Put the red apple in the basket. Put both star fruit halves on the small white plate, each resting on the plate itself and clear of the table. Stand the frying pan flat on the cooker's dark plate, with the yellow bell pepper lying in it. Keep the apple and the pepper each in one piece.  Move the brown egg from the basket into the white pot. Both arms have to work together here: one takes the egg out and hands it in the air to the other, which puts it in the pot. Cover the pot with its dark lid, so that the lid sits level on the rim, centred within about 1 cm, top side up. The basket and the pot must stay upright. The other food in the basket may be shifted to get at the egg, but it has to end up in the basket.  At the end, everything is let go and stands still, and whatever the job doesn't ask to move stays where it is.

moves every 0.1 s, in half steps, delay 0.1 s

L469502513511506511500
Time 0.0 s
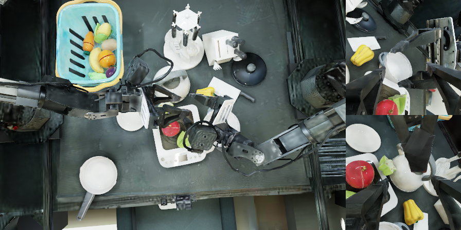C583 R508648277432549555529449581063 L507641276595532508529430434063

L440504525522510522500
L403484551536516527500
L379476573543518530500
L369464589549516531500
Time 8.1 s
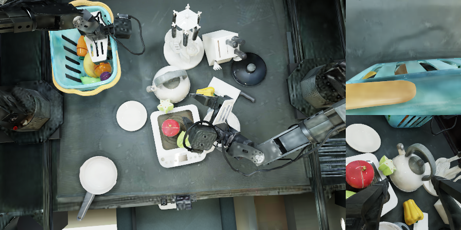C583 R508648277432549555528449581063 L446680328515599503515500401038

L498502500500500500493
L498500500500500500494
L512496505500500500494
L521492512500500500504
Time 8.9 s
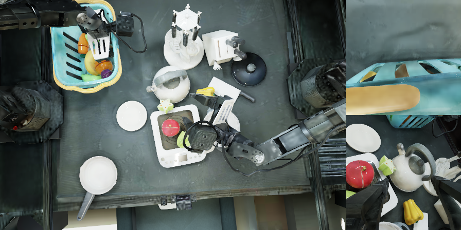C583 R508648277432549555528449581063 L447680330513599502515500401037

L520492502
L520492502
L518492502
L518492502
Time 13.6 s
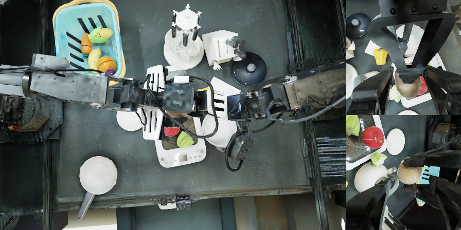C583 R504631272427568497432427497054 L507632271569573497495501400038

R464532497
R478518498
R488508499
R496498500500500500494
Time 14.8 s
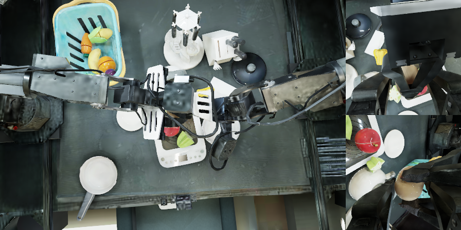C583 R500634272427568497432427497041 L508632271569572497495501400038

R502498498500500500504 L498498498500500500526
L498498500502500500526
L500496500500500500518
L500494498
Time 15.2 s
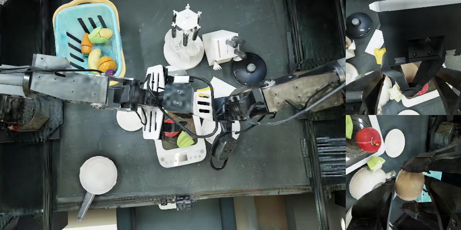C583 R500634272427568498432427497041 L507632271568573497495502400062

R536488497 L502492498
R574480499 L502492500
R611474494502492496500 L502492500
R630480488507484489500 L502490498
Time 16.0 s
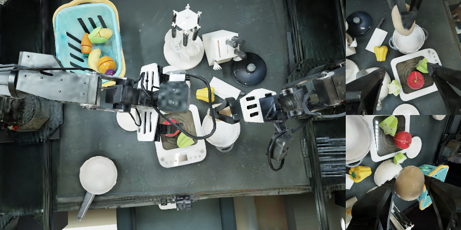C583 R527633268440579488427439469041 L503626269565576498496501400062

R536602479520452458500 L469606465503500556500
R534602479522450456500 L476626474502500562500
R528598482522450456500 L482628482502500562500
R524594484522448458500 L484628482502500562500
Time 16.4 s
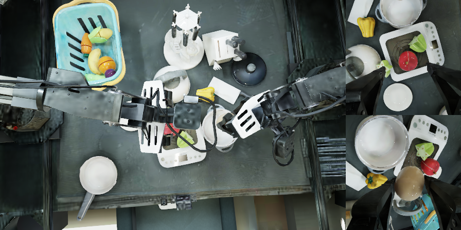C583 R533649264465593485430464438041 L498646265534594500496501400062

R519596490522448458500 L489582487502500540500
R517596493522450458500 L495534490500502518500
R512592497515466471500 L503506492
R512586499510480483500 L503502494
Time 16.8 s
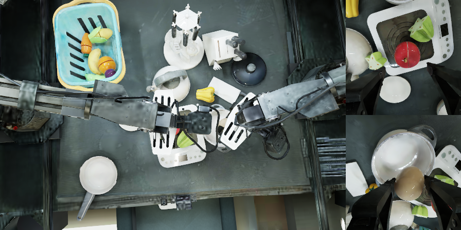C583 R536664263490599490446486417041 L496656264517599500497501400062

R506580499505492490500 L503502494
R508582499503494492500 L502500496
R510558499503496492500 L502500496
R512536499503496494500 L502498496
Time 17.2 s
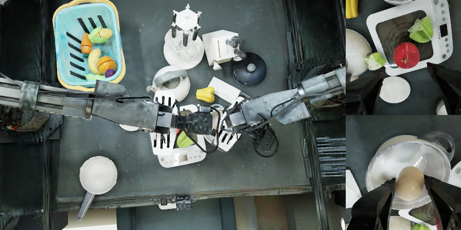C583 R534674263491599491448488416041 L497656263517599500496501400062

R514520499501496494500
R514518499501496494500
R514518501503498494500
R516518501503498492500
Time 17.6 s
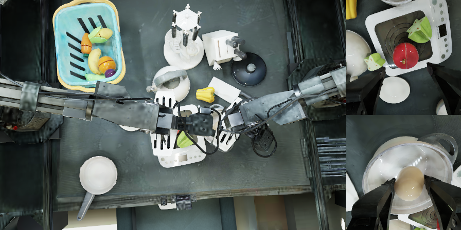C583 R534675263492599491448488415041 L497656263517599500496501400062

R512512501503496494500
R506506499
R504504500
hold
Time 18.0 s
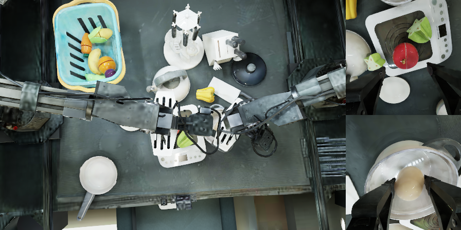C583 R536677263494599492449490415041 L497656263517599500496501400063

hold
hold
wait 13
R500500500500500500514 L494528497
R500498500500502500511 L490556495
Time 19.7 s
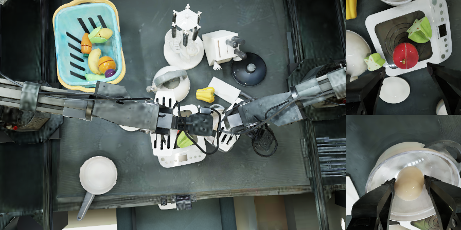C583 R536677263495599492449490415044 L497656263518598500496501400063

R500496500500502500507 L492574497
L496578496
R494462497 L498562498
R490426497 L500546498
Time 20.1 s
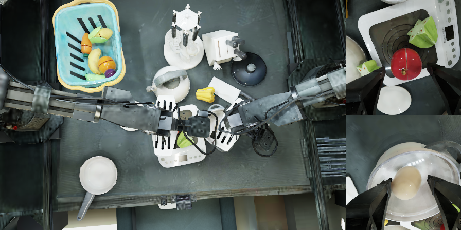C583 R537677263496600492449492415052 L497667263518598500495501400063

R499396488498500504512 L498528498
R514390483497500506512 L494518499
R541414516497500506507 L492510499
R558438551 L492510499
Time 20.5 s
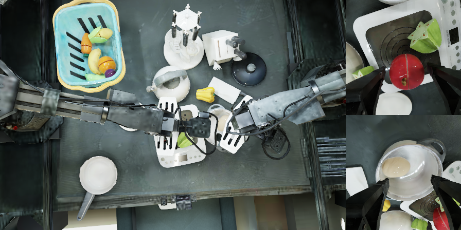C583 R540661262496600492449491414063 L498669262518598500495501400063

R542466550 L492510499
R517484530 L492510499
R503496510 L494506499
R500496504 L496504500
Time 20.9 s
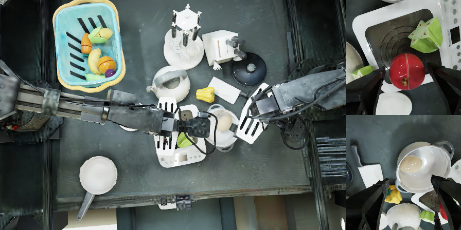C583 R546658268495600492449490414063 L497670263517599500495501400063

R498496502
R498496502
R498496502
R498498504
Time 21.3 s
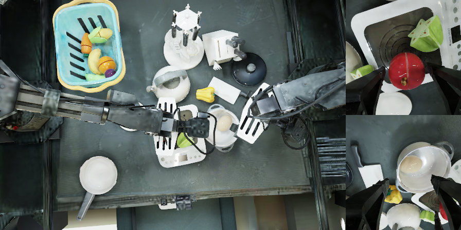C583 R546657268495599491449490415063 L497670262517599500495501400063

hold
hold
hold
hold
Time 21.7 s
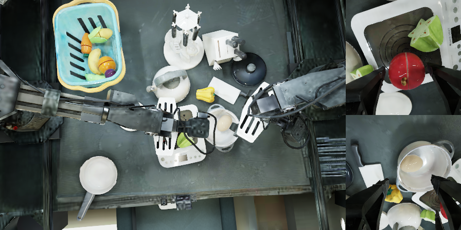C583 R546657268494599491449490415063 L497670262517599500495501400063

L500500500500500500460
L498500500500500500460
L500498500500500500460
L500498500500500500460
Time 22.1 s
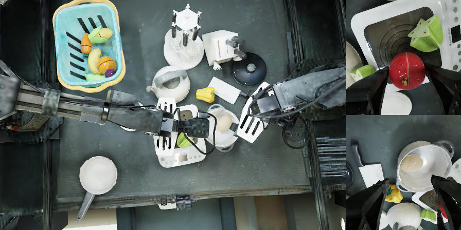C583 R546657268494599491449490415063 L497670262517599500495501400050

L500500500500500500460
hold
hold
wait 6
R515502535502502498484 L498454500
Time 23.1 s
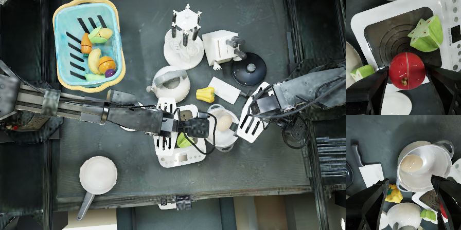C583 R546657268494599491449490415063 L497670262517599500495501400050

R530502571504504496484 L496410502
R542504608506508497490 L466376521504498496490
R551512627509508495500 L438364539505498492490
R556520634509508495500 L415382569507498493490
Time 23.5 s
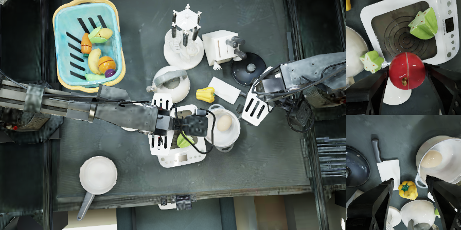C583 R552658284496600495447493416047 L491655265516599502496503400050

R558524634509510495500 L404406590506498497490
R556530632509510495500 L399430613506496497490
R556536632507510493500 L399446621506496497490
R537526584505506494500 L400462626506496499490
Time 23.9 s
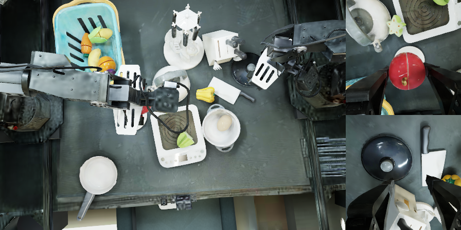C583 R562662308498600500443499418047 L474642281518598505496506400050

R519514536 L402470626506496499490
R506510503 L406480630506494499490
R504508498 L408484632506494499490
R502508498 L414492633504496498490
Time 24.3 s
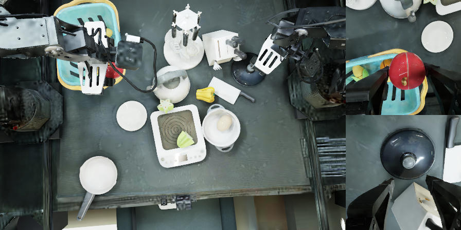C583 R564663313499600501440500420047 L457637304519598510497511401050

R502506498 L419496635504496498490
R502504498 L439506639504494498490
R502504498 L455514641504494498490
L478572590504496498490
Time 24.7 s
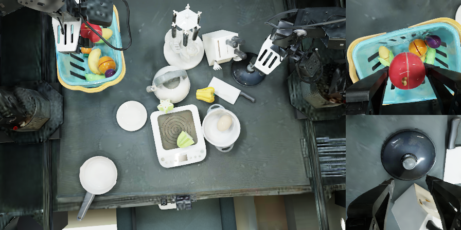C583 R564664313500600501441500420047 L445638327518597513498514401050

L494622544506496497490
L503644508
L502642502504500500490
L502624500
